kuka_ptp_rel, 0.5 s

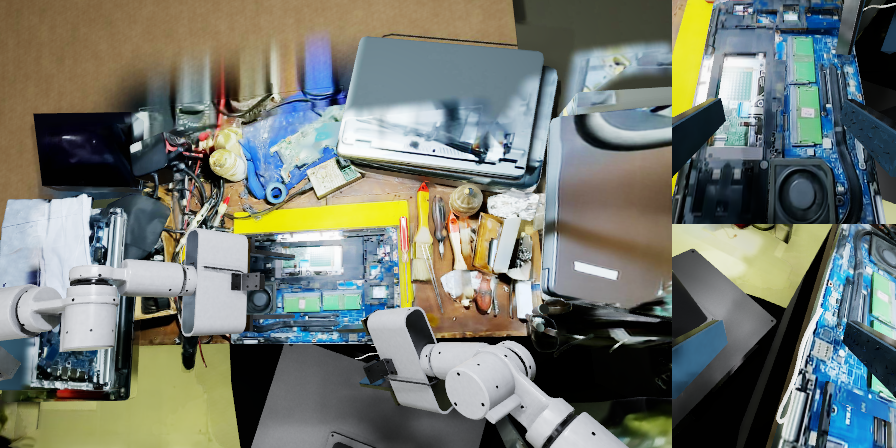R joints -8 99 -25 -56 -34 -43 80, 360 40 25, -27 65 -71, 75 60 27, 94. L joints -131 -52 159 -112 -58 53 6, 440 192 69, 17 -61 -77, -94 -33 4, 94. Camera 482 -28 889, 11 20 -97, 30 -94 -16

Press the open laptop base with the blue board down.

R: PTP_REL {A1 -0.60, A2 0.16, A3 -0.01, A4 0.40, A5 -0.25, A6 0.09, A7 -0.27}
